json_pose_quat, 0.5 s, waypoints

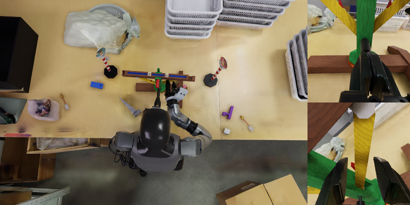R 324 -41 162, 97 15 -20, -2 -75 -66, 34. L 252 14 99, 100 -1 -3, 0 -100 6, 0. Camera -48 9 1340, 21 2 -98, 10 -100 0
{"right": {"position": [0.324, -0.041, 0.162], "rotation": [0.274, -0.742, 0.222, -0.570], "gripper": 0.034}, "left": {"position": [0.252, 0.014, 0.099], "rotation": [0.023, 0.716, 0.019, 0.697], "gripper": 0.000}}

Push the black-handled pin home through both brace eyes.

{"right": {"rotation": [0.273, -0.742, 0.222, -0.570], "gripper": 0.035}, "left": {"position": [0.262, 0.015, 0.097], "rotation": [0.021, 0.718, 0.018, 0.696]}}
